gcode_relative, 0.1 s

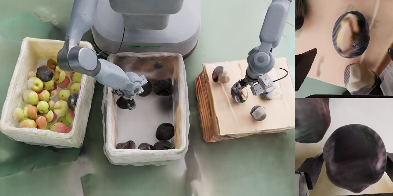R 300 -93 103, -3 -11 -99, 82 56 -9, 78. L 289 459 312, -1 1 -100, 48 -88 -2, 99. Camera 933 -4 1924, -34 1 -94, -2 100 2

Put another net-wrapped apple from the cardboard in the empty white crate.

T1 G91 G1 X0.1 Y0.5 Z-1.4 A0.2 B-0.5 C0.4 S66.2
T2 G91 G1 X0.0 Y-0.5 Z-2.6 A0.0 B0.0 C0.0 S98.3
